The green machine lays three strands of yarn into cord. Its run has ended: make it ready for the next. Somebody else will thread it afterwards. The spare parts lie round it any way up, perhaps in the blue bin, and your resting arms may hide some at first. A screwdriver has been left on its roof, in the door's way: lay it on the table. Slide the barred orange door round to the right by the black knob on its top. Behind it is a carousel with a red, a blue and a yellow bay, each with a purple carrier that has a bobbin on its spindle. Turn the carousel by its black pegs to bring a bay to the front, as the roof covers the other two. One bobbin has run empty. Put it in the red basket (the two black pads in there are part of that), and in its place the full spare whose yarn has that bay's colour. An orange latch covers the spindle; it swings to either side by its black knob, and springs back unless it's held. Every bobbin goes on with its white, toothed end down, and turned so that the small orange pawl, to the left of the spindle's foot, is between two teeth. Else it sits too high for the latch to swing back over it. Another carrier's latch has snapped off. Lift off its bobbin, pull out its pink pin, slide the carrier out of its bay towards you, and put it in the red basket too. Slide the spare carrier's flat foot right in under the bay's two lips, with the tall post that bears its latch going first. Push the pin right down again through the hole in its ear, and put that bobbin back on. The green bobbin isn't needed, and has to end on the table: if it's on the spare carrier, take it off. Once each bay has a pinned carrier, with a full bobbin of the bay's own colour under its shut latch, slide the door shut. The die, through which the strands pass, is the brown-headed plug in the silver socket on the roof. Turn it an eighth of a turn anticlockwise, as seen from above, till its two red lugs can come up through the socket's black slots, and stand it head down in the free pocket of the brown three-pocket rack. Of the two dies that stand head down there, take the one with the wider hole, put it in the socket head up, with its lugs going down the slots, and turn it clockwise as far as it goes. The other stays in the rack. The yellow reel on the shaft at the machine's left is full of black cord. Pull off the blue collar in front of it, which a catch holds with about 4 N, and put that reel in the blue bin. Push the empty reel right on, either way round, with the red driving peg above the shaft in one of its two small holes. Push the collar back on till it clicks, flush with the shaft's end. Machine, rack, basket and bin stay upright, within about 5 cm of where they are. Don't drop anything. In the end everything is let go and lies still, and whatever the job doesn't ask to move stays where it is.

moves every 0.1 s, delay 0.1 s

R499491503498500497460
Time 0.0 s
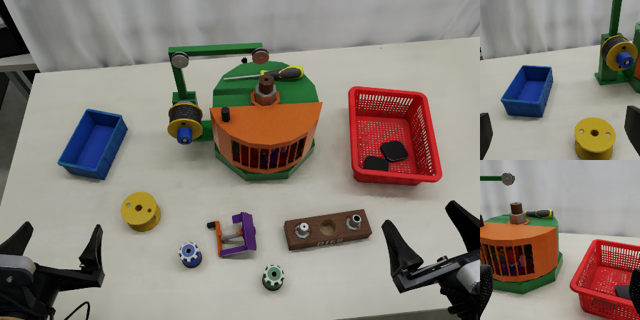C560 R559622301469511595595507530100 L427629298503527596600503496100

R498483505495500494460
R493469516489497488463
R488460525485496483482
R482459538482492481494
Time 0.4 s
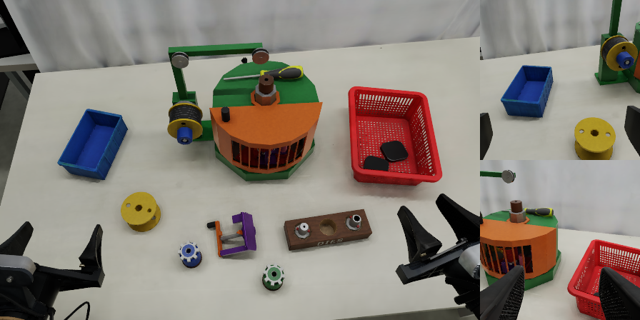C560 R557613305469523592595501532048 L427629298503527596600503496100

R479462547482490480500
R474472556482486482500
R470478562483482485500
R467489568485479488500
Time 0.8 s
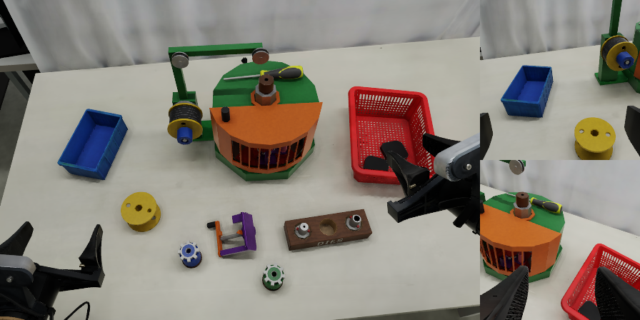C560 R550602319466545583589488543048 L427629298503527596600503496100

R467496572486478489500
R468507573488477492500
R469514573489477493500
R472524570492476496500
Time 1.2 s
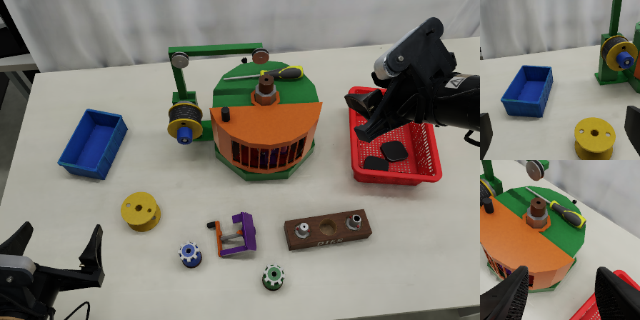C560 R537603347453564561572487568048 L427629298503527596600503496100

R473529568494475498500
R476538565496474501500
R478544561497474502500
R482548552500475504500
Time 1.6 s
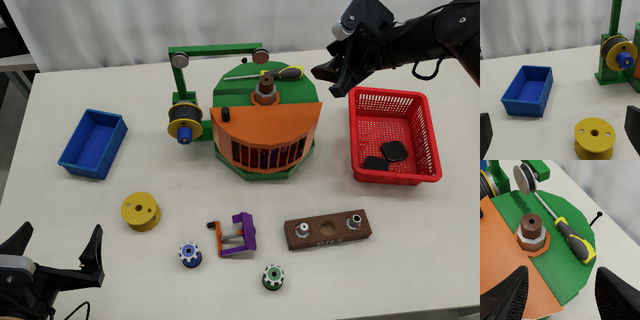C560 R528613368441568545552490585048 L427629298503527596600503496100

R486550545501476506500
R491539530502481506500
R494527519502487505500
R497512507501492503500
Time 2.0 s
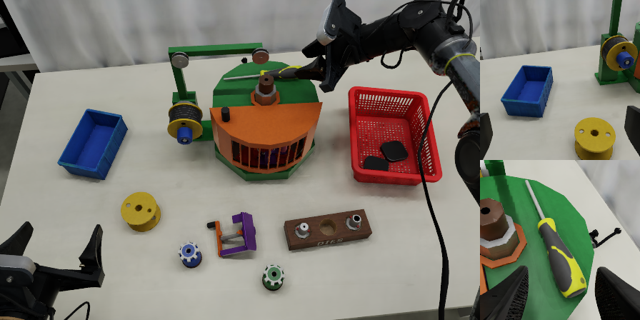C560 R524630383430565530532491594048 L427629298503527596600503496100

R498501503501496502500
R500498500
R501498500
hold
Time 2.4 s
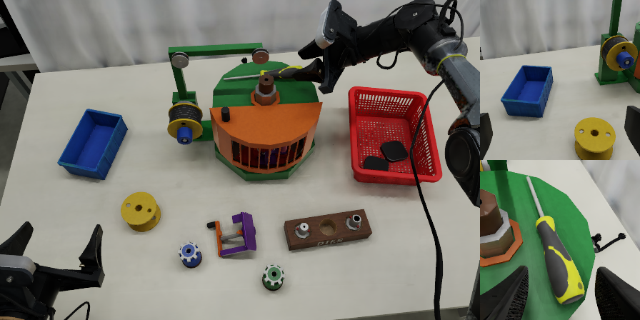C560 R523632384428564527528490596048 L427629298503527596600503496100

hold
hold
hold
hold
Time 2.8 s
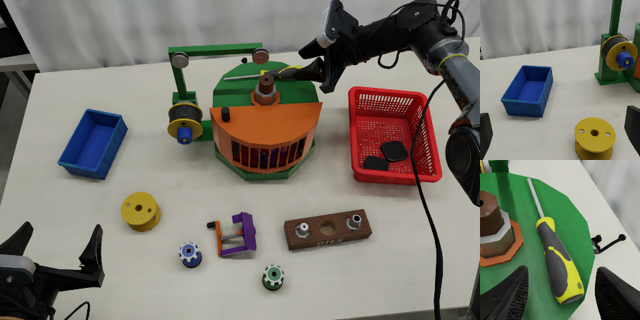C560 R523632384427563527528491596048 L427629298503527596600503496100

hold
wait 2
R496505501499500501500
R493510503
R487516505499500502500
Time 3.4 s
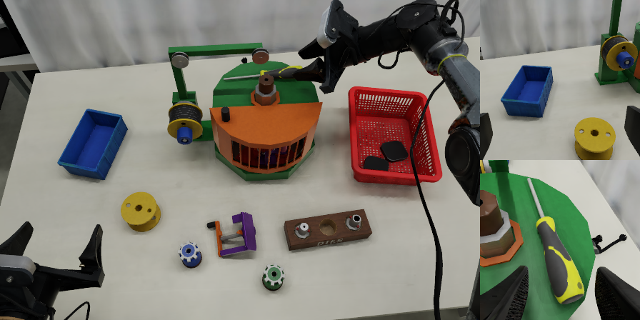C560 R523632384427563526528492596048 L427629298503527596600503496100

R481519507
R480516507
R482512507
R488505506
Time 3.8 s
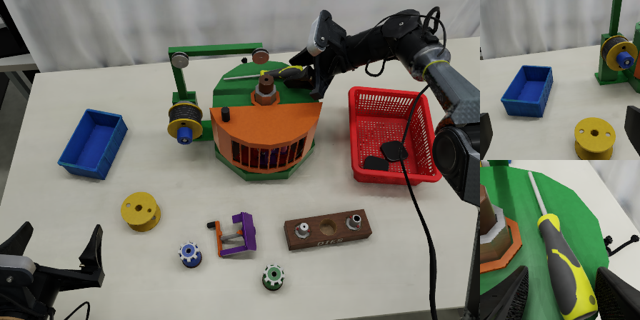C560 R518638385425562524526495596048 L427629298503527596600503496100

R494501504
R497499504
R498499503
R498499503
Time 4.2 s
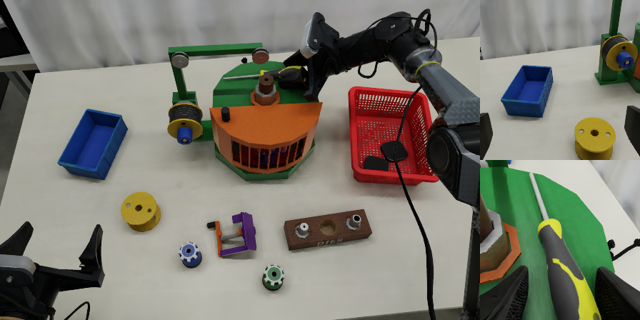C560 R516639385425562524526494596048 L427629298503527596600503496100

R498500503
R498500502
hold
hold
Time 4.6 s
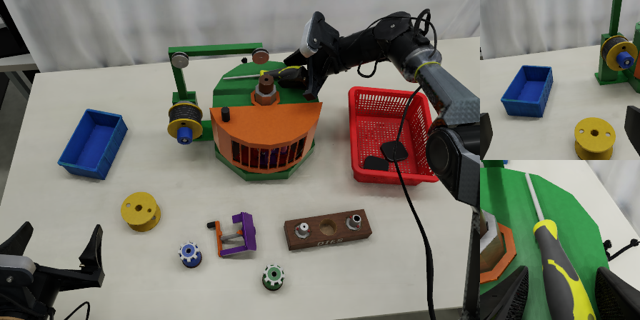C560 R516639386426562525527493596048 L427629298503527596600503496100

hold
hold
hold
hold
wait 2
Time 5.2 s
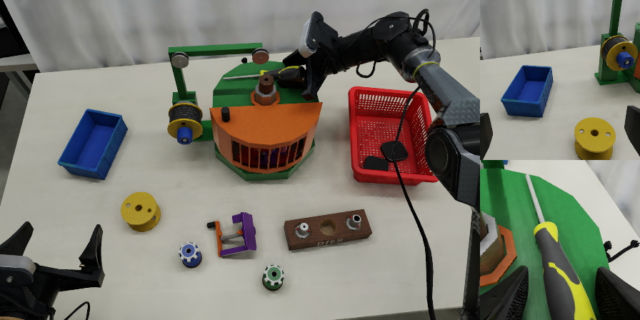C560 R516639386425562525527493596048 L427629298503527596600503496100

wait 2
R500500500500501500470
R500500500500501500470
R500500499500500500484
R500500499500500500493
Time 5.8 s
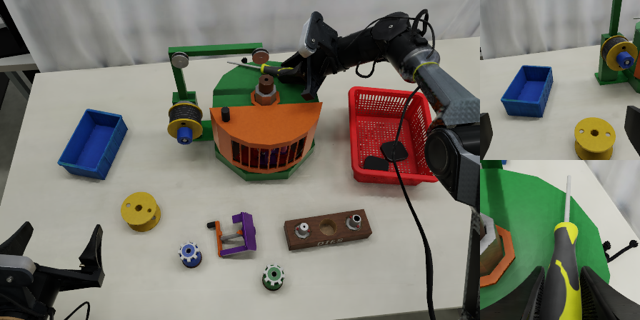C560 R516639386426562526527493596025 L427629298503527596600503496100

R501500499500500500493
R501500499500500500493
hold
hold
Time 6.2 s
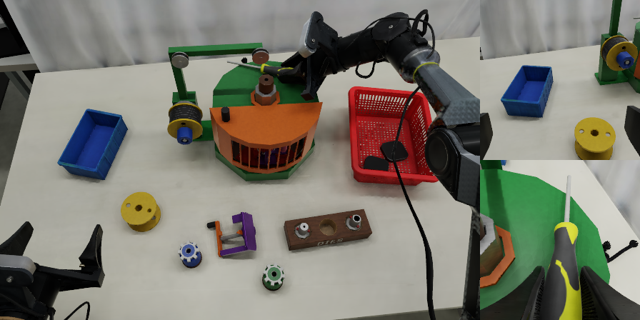C560 R516639386426561526528493596025 L427629298503527596600503496100

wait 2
R501492499
R501484499
R514473497498504500490
R526463494497507501490
R548460485495514502490
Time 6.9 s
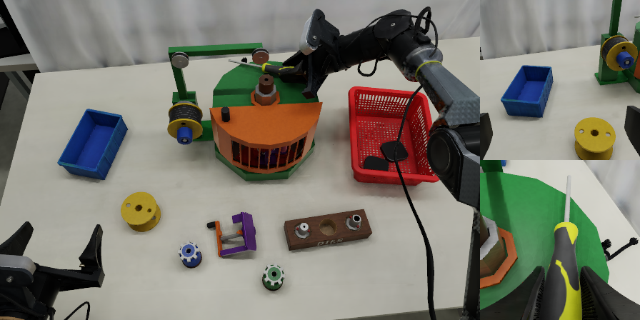C560 R518635385426562527531496595025 L427629298503527596600503496100

R564464477493519502490
R567473472493527504504
R563479473494534507500
R556488474497541508490
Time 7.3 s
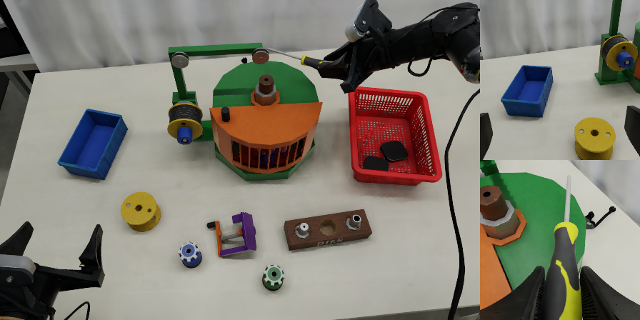C560 R537627377432564536551505586025 L427629298503527596600503496100

R553495476499545508490
R555506471500547505490
R559515466500549503504
R561523458499547501500
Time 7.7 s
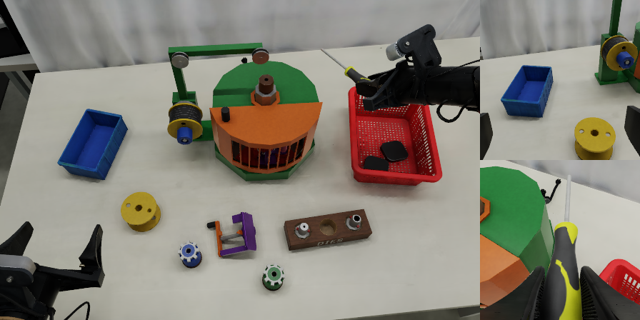C560 R554628366453562562585512552025 L427629298503527596600503496100

R561527454498544499490
R559528449496540497490
R556528445495537495490
R552528441495533494490
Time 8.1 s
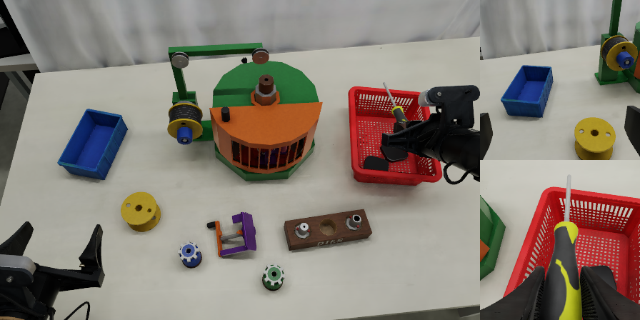C560 R573639348488567573599512506025 L427629298503527596600503496100

R549528439495531493504
R546527437494528492500
R544527435493528492490
R539530445491527491490
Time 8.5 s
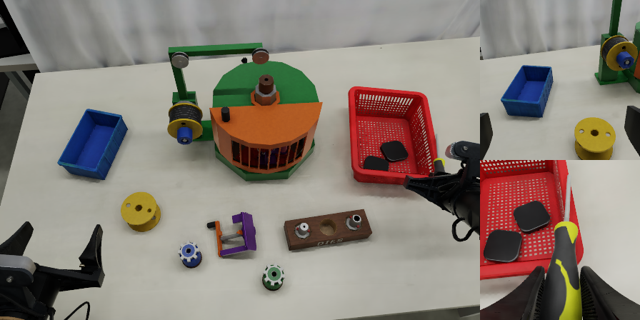C560 R588651326517573566596504471025 L427629298503527596600503496100

R534534455489527490490
R524530479494523488490
R517526498499520485504
R504518518509512485500
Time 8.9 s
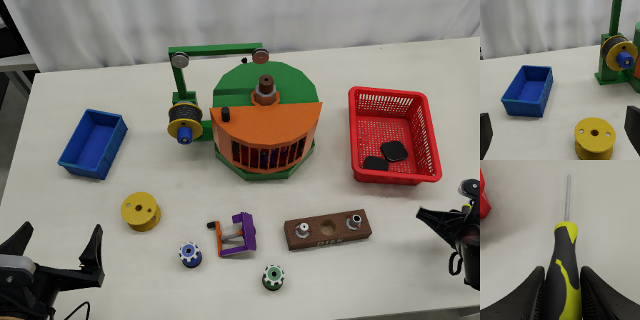C560 R598663312543576549583489445025 L427629298503527596600503496100

R494512530516505485490
R490514530517500490490
R490519525514498494490
R493518518510497497490
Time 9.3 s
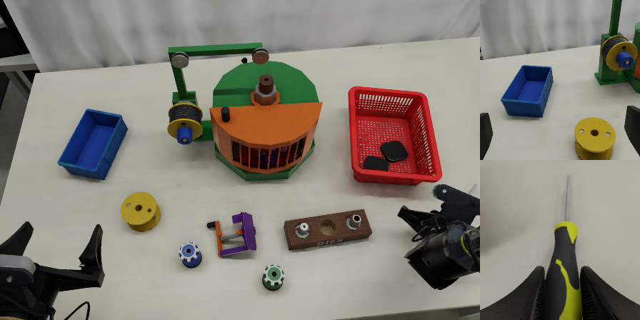C560 R597671316557565551576483437025 L427629298503527596600503496100

R495515514507497499490
R497507511505498499504
R497502510503498499490
R497499509503498499493
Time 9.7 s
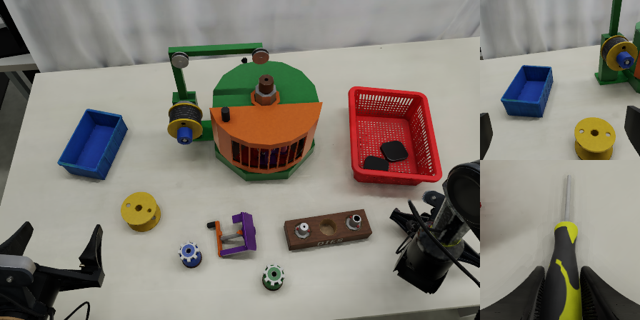C560 R596676318557562555576486437025 L427629298503527596600503496100

R498498509502498499493
R498498508502498499493
R498499508
R498499506
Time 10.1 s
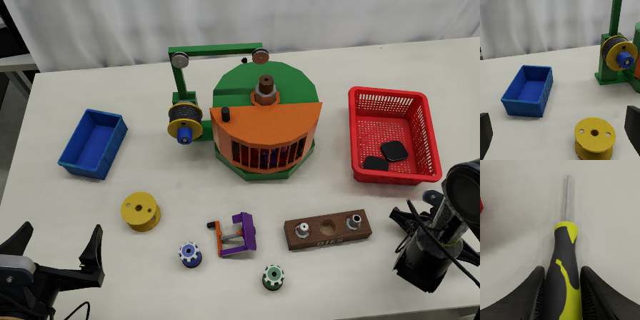C560 R596676319557561555576486437025 L427629298503527596600503496100

R499499504
R499499502
hold
hold
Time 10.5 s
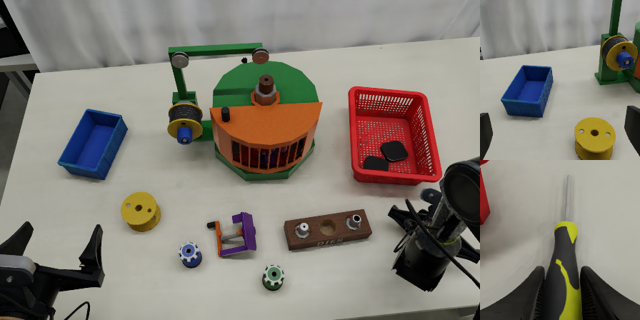C560 R596675320556560557577486438025 L427629298503527596600503496100

hold
R500500500500501500514
R500500500500501500512
R501500499500501500507
R501501498
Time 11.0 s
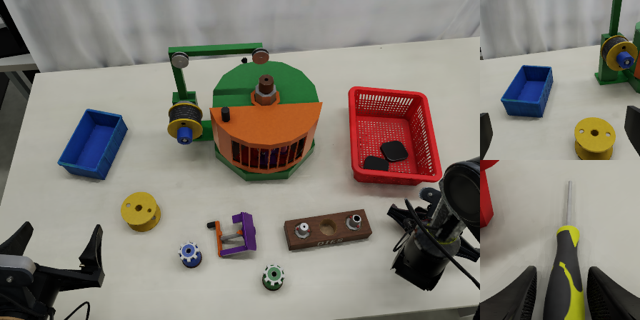C560 R595675321556560557578487438036 L427629298503527596600503496100

R501501498
R501501498
R501501498
hold
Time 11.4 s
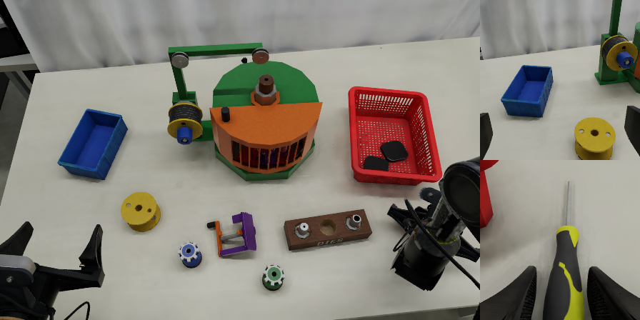C560 R595675321556560557577486438036 L427629298503527596600503496100

R495495494
R489490490500499501500
R471476493506495508500
R456465495510490516500
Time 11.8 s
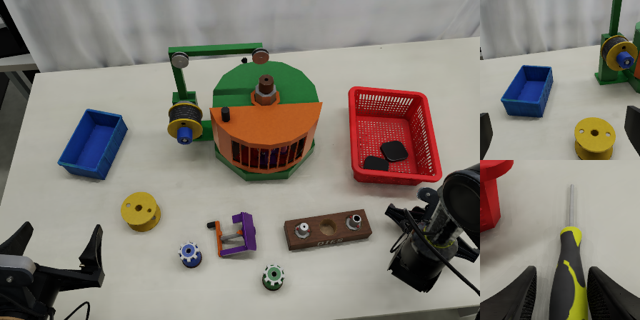C560 R591671320554559560579490439036 L427629298503527596600503496100

R443455501515483525500
R436450505519478530500
R431448504518474531500
R426448503517470530500
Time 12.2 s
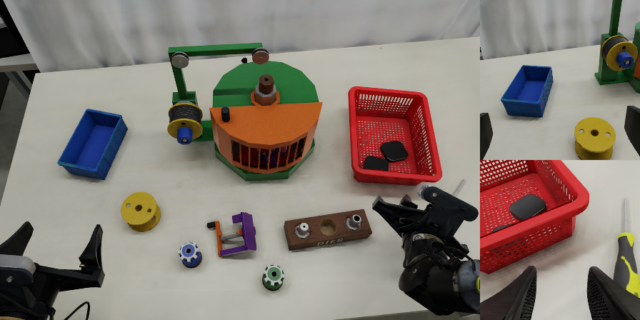C560 R574656321527557578586522454036 L427629298503527596600503496100

R421451504513468525500
R418453505509468520500
R414458511503469514500
R412462516500470509500
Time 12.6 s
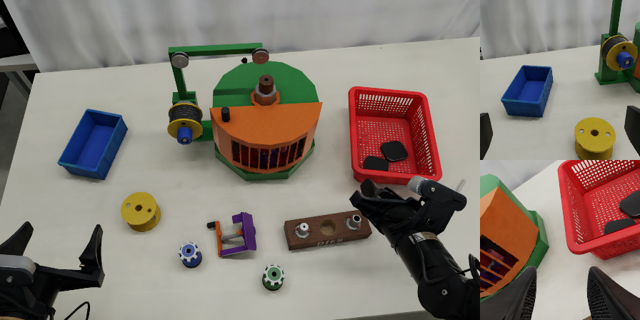C560 R546639323480547586584554490036 L427629298503527596600503496100

R410468517497469503500
R411473517496469499500
R411479515494468494500
R412481515493467491500
